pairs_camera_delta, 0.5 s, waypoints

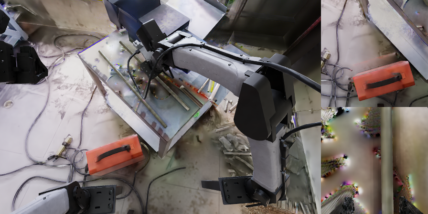R -35 -153 631, -24 -3 97, 77 -62 17, 34. L -300 -75 331, -6 -6 100, 100 -4 6, 94. Camera 591, 3 -42 -91

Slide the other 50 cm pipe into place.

R: position x=-84 y=+37 z=-36 rotation rx=-5.6 ry=-6.2 rz=+2.1 grip=+7
